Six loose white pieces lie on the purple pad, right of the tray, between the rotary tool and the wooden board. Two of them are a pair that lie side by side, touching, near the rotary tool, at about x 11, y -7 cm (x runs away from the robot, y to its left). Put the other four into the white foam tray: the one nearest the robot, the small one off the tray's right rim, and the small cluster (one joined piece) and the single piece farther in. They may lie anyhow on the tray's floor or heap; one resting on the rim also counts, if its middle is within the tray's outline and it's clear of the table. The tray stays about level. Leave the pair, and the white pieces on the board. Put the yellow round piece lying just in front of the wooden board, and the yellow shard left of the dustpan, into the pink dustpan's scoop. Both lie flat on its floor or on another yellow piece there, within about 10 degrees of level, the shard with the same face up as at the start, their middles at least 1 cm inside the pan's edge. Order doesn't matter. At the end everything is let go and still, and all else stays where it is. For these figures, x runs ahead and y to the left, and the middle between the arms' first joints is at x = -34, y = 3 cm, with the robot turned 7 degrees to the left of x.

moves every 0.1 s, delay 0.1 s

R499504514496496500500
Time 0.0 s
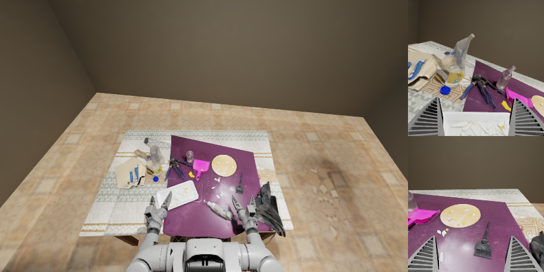C550 R571781355500539592600501500119e552738196 L439778354497536593594468515119e459736191

R498509529491491500500
R496503535493490500500
R494500538493489499500
R494503539491488498500
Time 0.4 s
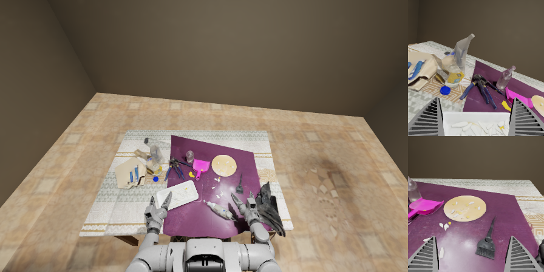C550 R570786363490551586599501511119e561758212 L439778354497536593594468515119e459736191

R496500534494491498500
R497500534493490497500
R495507534490488497500e609486575
R503505527491492495500e596477560
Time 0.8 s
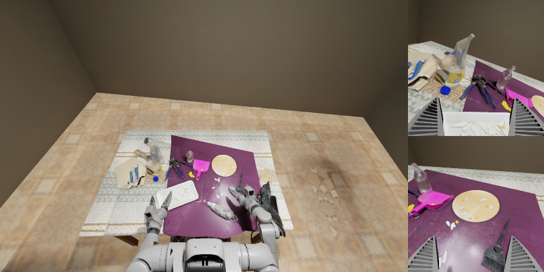C550 R566789375478559578597502525119e581772242 L439778354497536593594468515119e459736191

R502508530487489494500e596463573
R502510537485485492500e593450589
R503510541484483490460e580440597
R510506543486485488460e559436592
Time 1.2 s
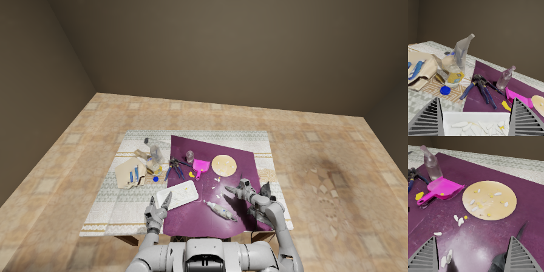C550 R559796382468572562591504542109e606763265 L439778354497536593594468515119e459736191

R512498542491488488460
R501496536492487491460
R498494533493487491460e505454564
R496490533494488491480e499454560
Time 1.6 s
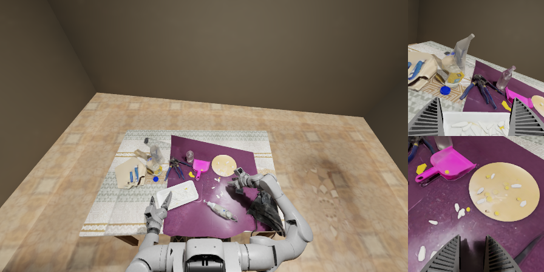C550 R557805391468587538579503561034e618744295 L439778354497536593594468515119e459736191

R500484529499493494495
R497483528500493495500
R490500513495491494500
R488495516496492495500
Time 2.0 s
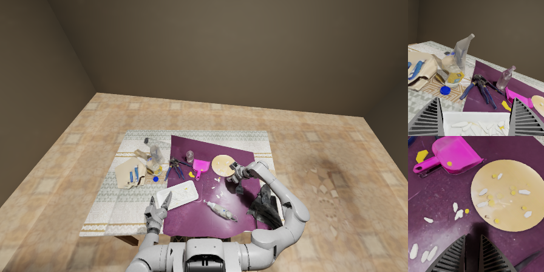C550 R555806397473593526571501571022e616733311 L439778354497536593594468515119e459736191

R493488517500496498500
R493493510500496498500
R494502504498495496500e495483515
R492500505498495497500e495480516
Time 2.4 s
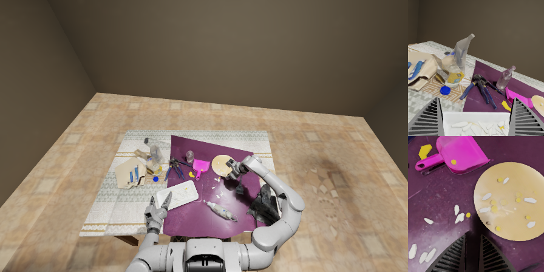C550 R552807399476595519565501576022e612727320 L439778354497536593594468515119e459736191

R494492512500497498500
R495495508500497498500
R495500503499497498500
R495501502499497498500e495486510
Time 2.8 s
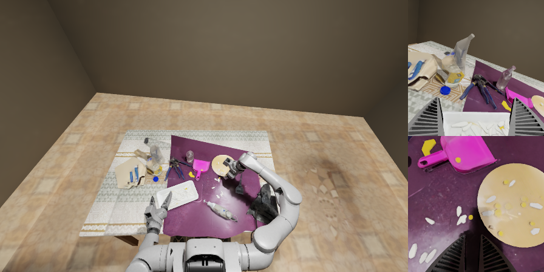C550 R550807401478596516561500579022e609722325 L439778354497536593594468515119e459736191

R495501503499497498500e495483510
R497493509
R497494506
hold
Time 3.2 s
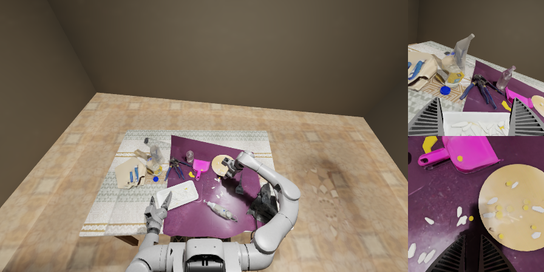C550 R549807402480597515558499581022e608718327 L439778354497536593594468515119e459736191

hold
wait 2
R487504501
R475507503
R475517502499500499500
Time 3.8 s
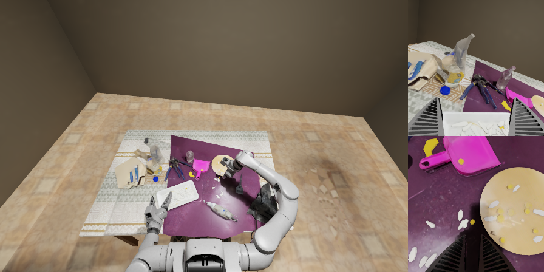C550 R546807403480597515558500581022e606719329 L439778354497536593594468515119e459736191

R482524500e484505510
R486523499e489501507
R490513506
R493507505
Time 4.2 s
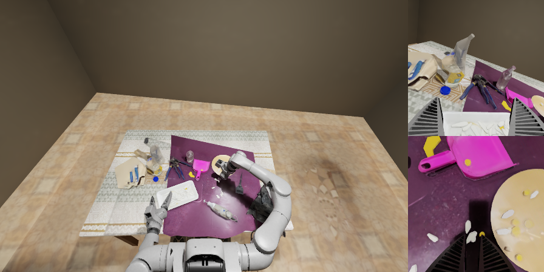C550 R539816402481597514559500581022e600721332 L439778354497536593594468515119e459736191

R493507501
R492507500499500499500e493494506
R491505500e493492507
R492497508
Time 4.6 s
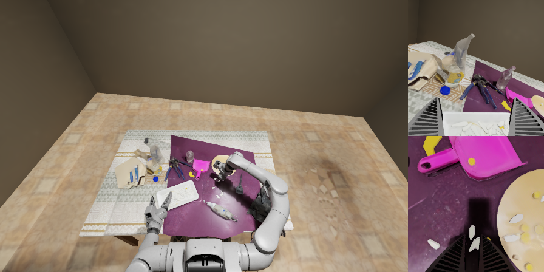C550 R535819402481597512558501581022e598721333 L439778354497536593594468515119e459736191

R494500505
R496503502
R496503501e498492504
R496504500e498490504
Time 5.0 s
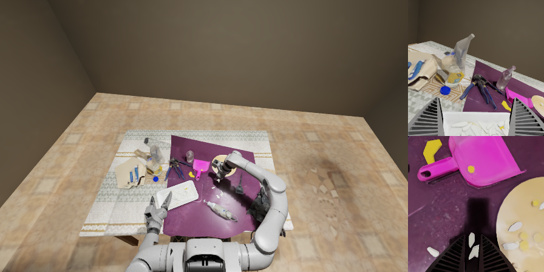C550 R533820403481597512558501581022e596720335 L439778354497536593594468515119e459736191

R495497508
R497498505
hold
hold
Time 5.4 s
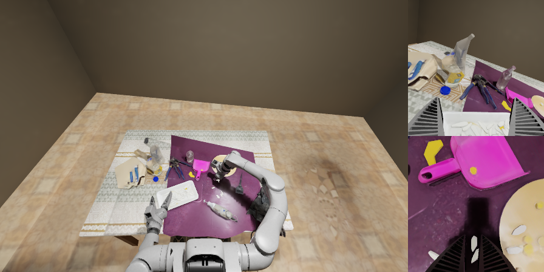C550 R531820404481597513558501581022e595718336 L439778354497536593594468515119e459736191

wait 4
R500504500500499500500
R500507500500498500500
R500505500
R500503500
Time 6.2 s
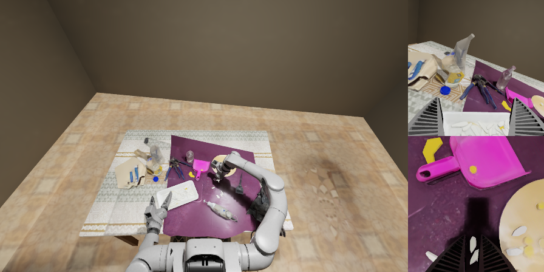C550 R532821404481597513557500582022e595718336 L439778354497536593594468515119e459736191

R500502500e500494502
R500502499e500494502
R499500500500499500495
R499500499500500500495
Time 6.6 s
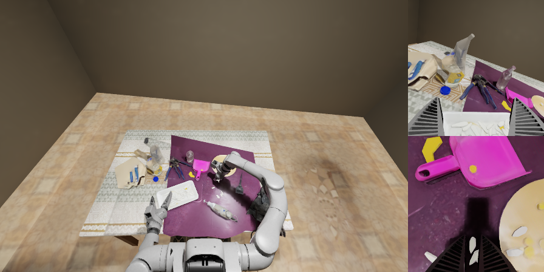C550 R532822404481597513557500582021e595717336 L439778354497536593594468515119e459736191

R499500499500500500494
R500501499500500500494
R500501499500500500494
R500500499500500500495
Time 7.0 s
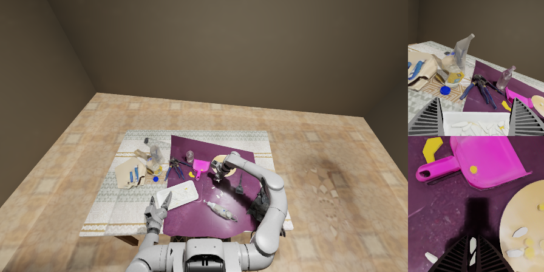C550 R531822404481597513557500582012e595717336 L439778354497536593594468515119e459736191

R501500500500500500495
R501500500500500500495
R501500500500500500495
R500500500500500500495
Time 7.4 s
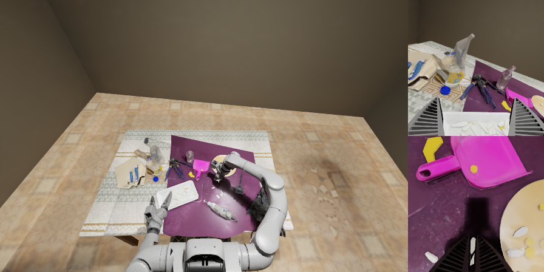C550 R531822404481597513557500582009e595717336 L439778354497536593594468515119e459736191

R499496500500500500507
R499491499
R496482499
R494474499
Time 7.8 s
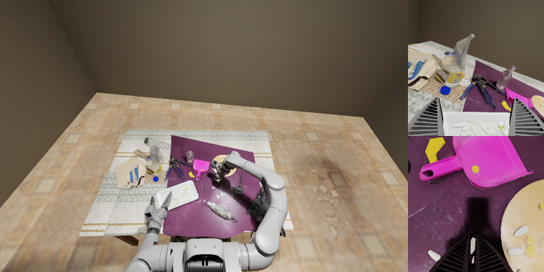C550 R531820403481597512557500582009e595716336 L439778354497536593594468515119e459736191

R496482500
R499493502e500491502
R500498502e499493502
R499496505
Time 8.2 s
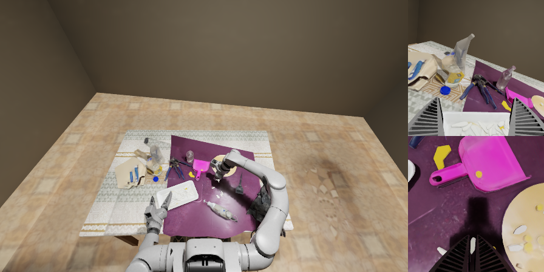C550 R530815402481597512557501582009e595713337 L439778354497536593594468515119e459736191

R499497503
hold
hold
R486497494
R473496487500501500500
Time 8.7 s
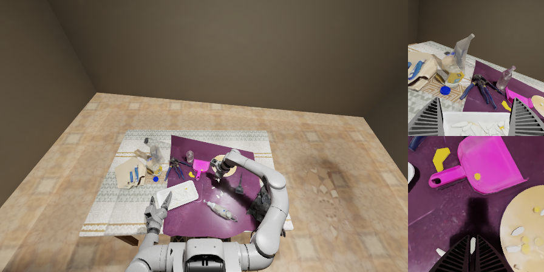C550 R529814403481597513557500582009e595712337 L439778354497536593594468515119e459736191

R479500486
R480502486499501499500
R473500484e487495507
R467501480499502500500e485493508
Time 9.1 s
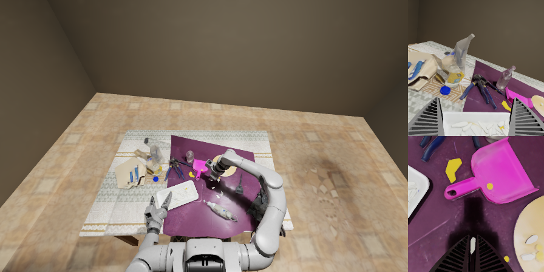C550 R520813397482597513559500581009e591713339 L439778354497536593594468515119e459736191

R478496493
R478499492
R473501486500502499500
R466501482e481496507
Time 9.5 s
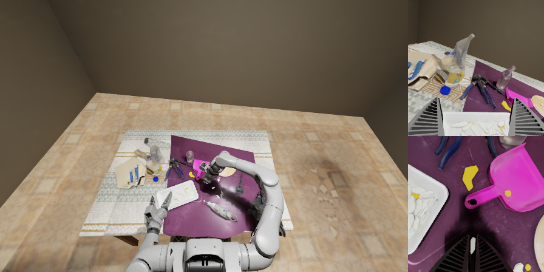C550 R510813392483598514561500579009e586712341 L439778354497536593594468515119e459736191

R478501489e488493505
R478498492500501500500
R472499487500502500500
R467501484500502500500
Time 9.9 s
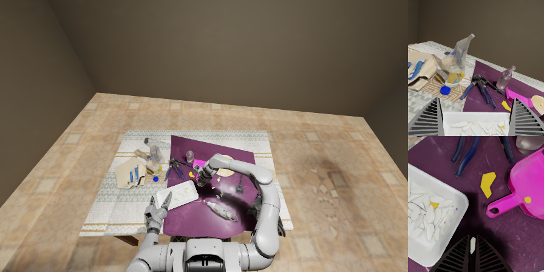C550 R499813387483598514563500577009e580711343 L439778354497536593594468515119e459736191

R479502488
R479505488500501500500
R476507487500502499500
R474507485499502499500
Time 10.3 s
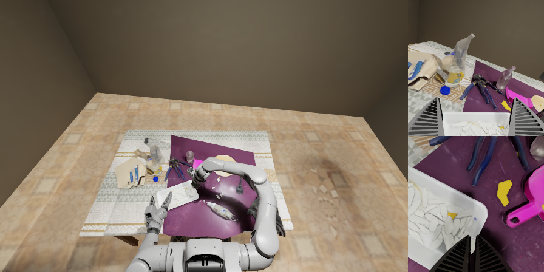C550 R489813382484598515565500576009e574712344 L439778354497536593594468515119e459736191

R479506487
R489504492
R491505494
R491507494500501500500
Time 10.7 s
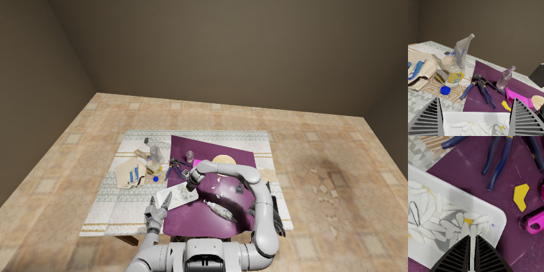C550 R482814378484598514566500575009e568713344 L439778354497536593594468515119e459736191

R491507493e493495501
R493506493e494492502
R491500497
R493502497499501500500
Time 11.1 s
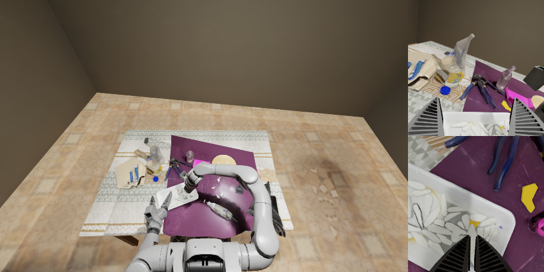C550 R479816376485598515567499574009e566712345 L439778354497536593594468515119e459736191

R496503497
R497504497
R497504496e497494501
R497504496e497492501
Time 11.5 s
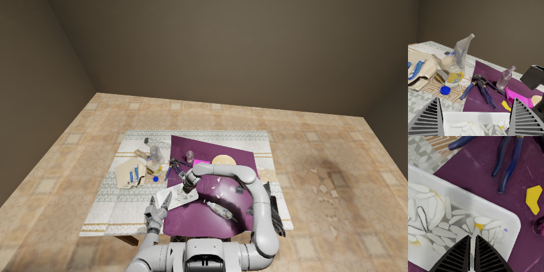C550 R477817375485598514568500574009e563712345 L439778354497536593594468515119e459736191

R496499500501500501514
R498500500500500500511
R501501500500500500506
hold
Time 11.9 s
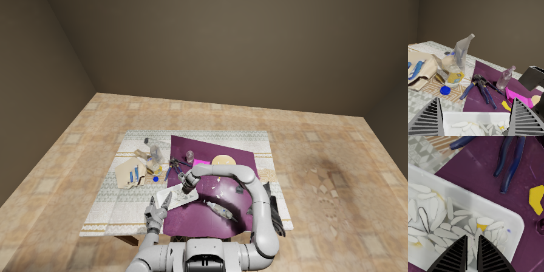C550 R476817375485598514568500574018e563710345 L439778354497536593594468515119e459736191

hold
hold
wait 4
R514494498499501499500
R527487497
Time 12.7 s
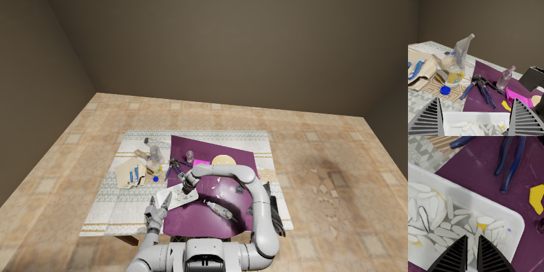C550 R477817374485598514568500574018e564710345 L439778354497536593594468515119e459736191

R522489499
R524495498499502499500
R532498495498503498500
R538498496498503498500e528486496
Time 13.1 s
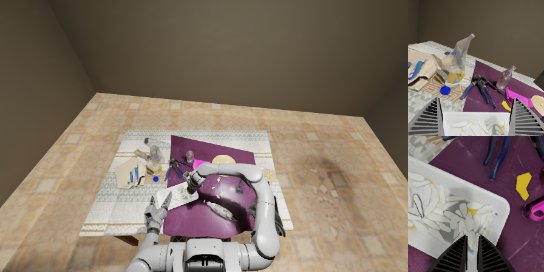C550 R486814373486598513569500572018e572706345 L439778354497536593594468515119e459736191

R524498498e518486498
R521496500500502500500
R530498497499503499500
R537499496498503498500
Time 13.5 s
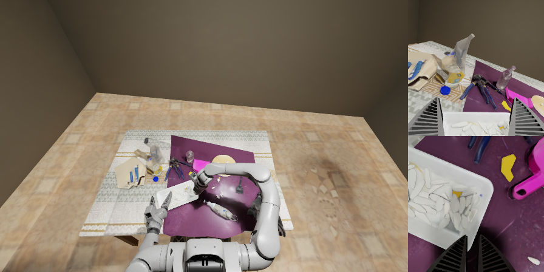C550 R498814372488599512571500570018e581703344 L439778354497536593594468515119e459736191

R524498498
R524499498499502499500
R532500496499502499500
R538500496499503499500
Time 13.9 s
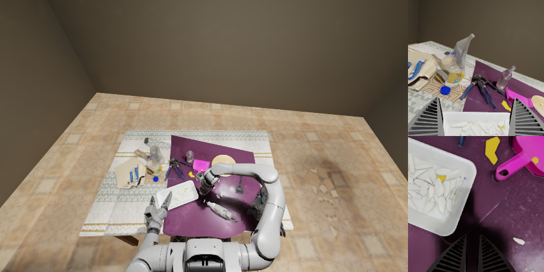C550 R510814371490599510573500568018e589701341 L439778354497536593594468515119e459736191

R524499497
R523502497499502499500e513495493
R528506496498501498500e515497492
R527505499499502499500
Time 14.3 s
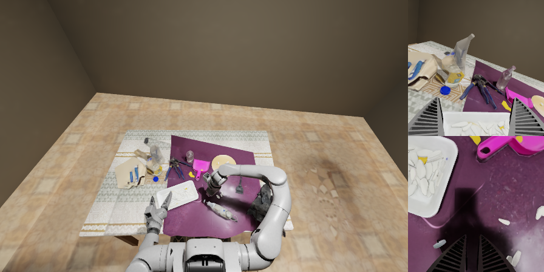C550 R521815369492599509575500566018e597700337 L439778354497536593594468515119e459736191

R524505497
R514503497
R510505497499501499500
R510507498
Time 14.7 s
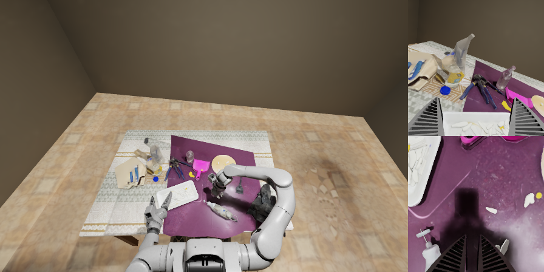C550 R529816369493599509576500565018e603701334 L439778354497536593594468515119e459736191

R511507498
R509506497498501499500
R507505496
R506505497
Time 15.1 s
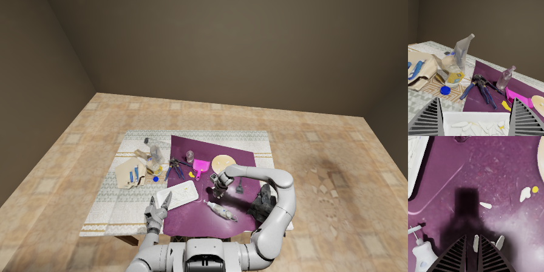C550 R533818369494600508577499564018e604701333 L439778354497536593594468515119e459736191

R505505497
R505504497
R505504497
R505504496
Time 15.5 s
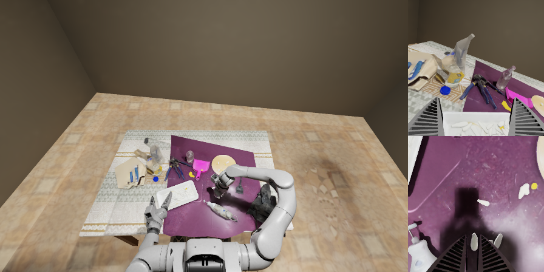C550 R534819369494600508577500564018e605702333 L439778354497536593594468515119e459736191

R504503497
R502502497
R501502498
R501502498
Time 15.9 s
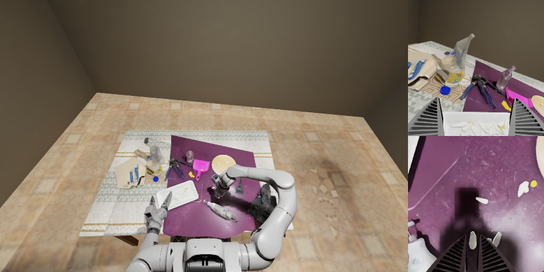C550 R535820369494600507577500564018e605702332 L439778354497536593594468515119e459736191

R501502498
R501501498
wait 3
R500504499
R500507499
R500505500
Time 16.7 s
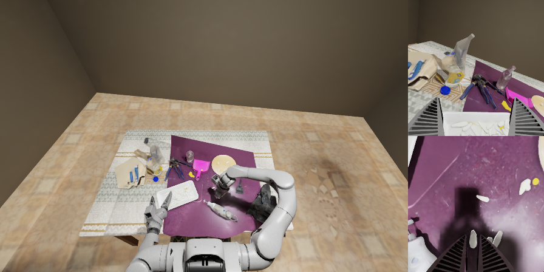C550 R536821368495600507577500564019e605703332 L439778354497536593594468515119e459736191

R499503500
hold
hold
R499500501500501500495
R499500501500501500495
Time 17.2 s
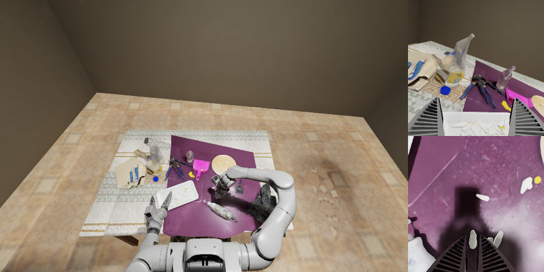C550 R536822368495600507577500564018e605703332 L439778354497536593594468515119e459736191

R498500501500500500494
R499500500500500500495
R499500500500500500495
R499500500500500500495
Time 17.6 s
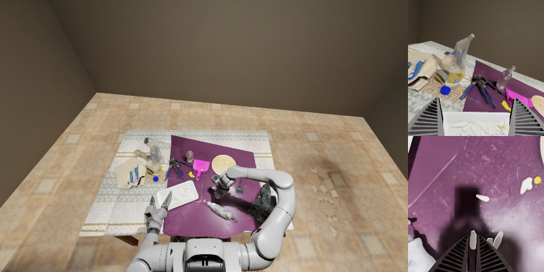C550 R536822368495600507577500564012e605703332 L439778354497536593594468515119e459736191

R499500500500500500495
R499500500500500500495
R499495500500500500507
R498491500
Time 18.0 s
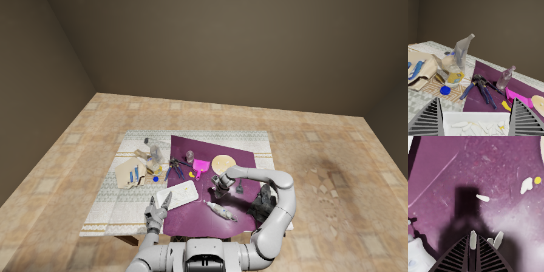C550 R536822368495600507577500564011e605703333 L439778354497536593594468515119e459736191

R496482502
R493475502
R494481503
R497491503
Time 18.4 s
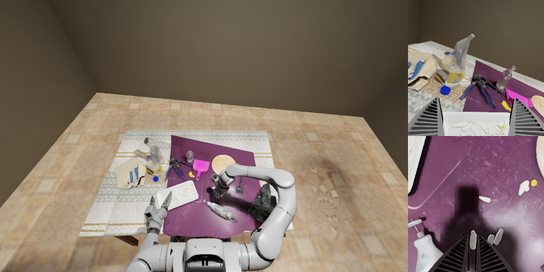C550 R534816368495600506578500563011e604700333 L439778354497536593594468515119e459736191

R499497502
R499498501
R499497501
R499497502
R499498501
hold
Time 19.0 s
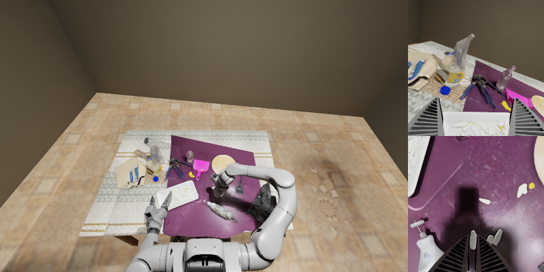C550 R534815368495600507577500564011e604699333 L439778354497536593594468515119e459736191

hold
R486497501501496501500
R473494502501493502500
R466496501501489502500
R465499501501487502500
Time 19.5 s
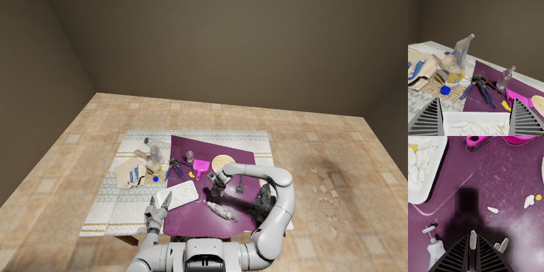C550 R526813369493599508573500569011e601699336 L439778354497536593594468515119e459736191

R472500499501489501500
R472501499501489501500
R466502500501487502500e478512510
R471503499500489502500e481512508
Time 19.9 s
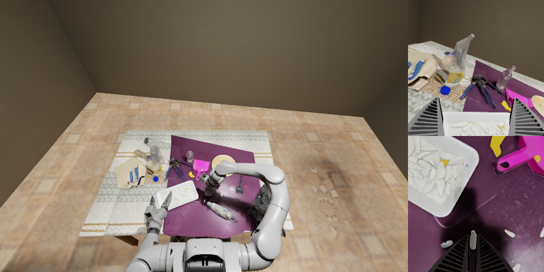C550 R513811370489599509560500580011e592699340 L439778354497536593594468515119e459736191

R473505496499489501500
R468503499501487502500
R471503499501489502500
R474506497500490501500
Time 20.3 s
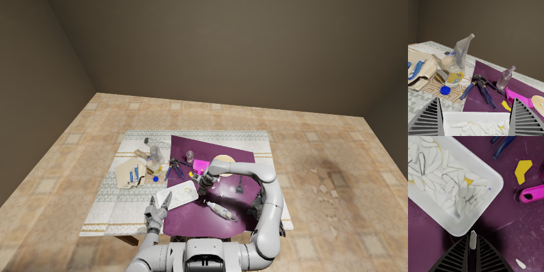C550 R501812370484598508546500589011e583703343 L439778354497536593594468515119e459736191

R474507499501490501500
R476507498500491501500
R481506498500493501500
R485506499500494501500
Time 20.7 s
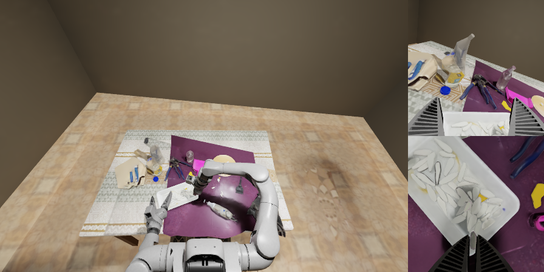C550 R491814370482598506534500594011e576705345 L439778354497536593594468515119e459736191

R488506499500496501500
R490505499500497501500e492496502
R491504499e492494502
R494502503501498500500
